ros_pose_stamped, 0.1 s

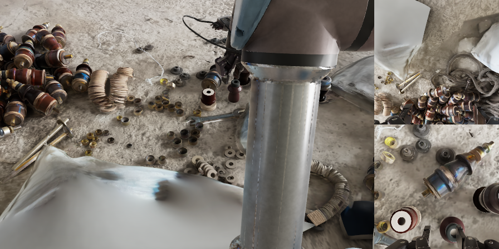R 688 -394 94, 15 4 -99, 27 -96 0, 39. L 366 362 413, 48 -1 -88, -1 100 -2, 88. Camera -118 0 714, 70 -22 -68, -30 -95 0
right_pose: {position: {x: 0.6879, y: -0.3935, z: 0.0944}, orientation: {x: -0.988, y: -0.135, z: -0.078, w: 0.010}}
right_gripper: {position: 0.0390}
left_pose: {position: {x: 0.3656, y: 0.3624, z: 0.4130}, orientation: {x: -0.007, y: 0.969, z: -0.008, w: 0.245}}
left_gripper: {position: 0.0875}

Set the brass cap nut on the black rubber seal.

right_pose: {position: {x: 0.6865, y: -0.2981, z: 0.1036}, orientation: {x: -0.988, y: -0.148, z: -0.054, w: 0.005}}
right_gripper: {position: 0.0398}
left_gripper: {position: 0.0876}
